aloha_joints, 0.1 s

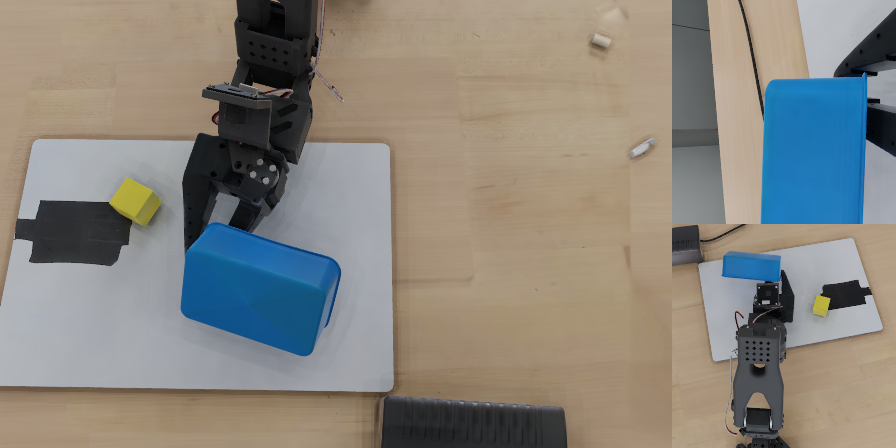R joints 17 37 42 -72 92, 293 -81 52, 95 -29 -13, -29 -96 1, 2. Camera 390 -1 446, -31 0 -95, 1 100 0
[0.295, 0.649, 0.735, -1.250, 1.609, 0.01]

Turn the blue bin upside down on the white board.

[0.294, 0.694, 0.712, -1.280, 1.611, 0.00]
